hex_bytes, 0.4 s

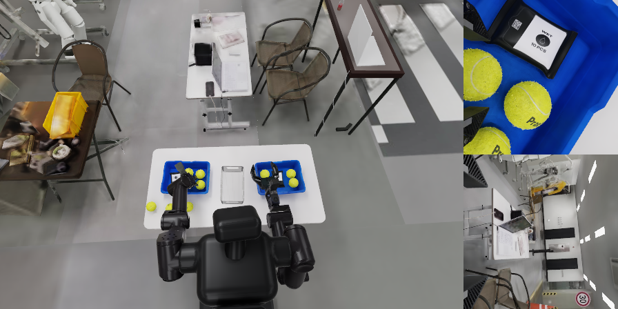R 167 1252 608, -20 3 98, 98 8 20, 104. L -309 1569 601, -18 94 28, 83 -1 56, 84. Camera 1602, 0 89 46, 100 0 0

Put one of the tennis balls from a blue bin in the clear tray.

8008008008008008000008027FD7EF80B7FB7F5816
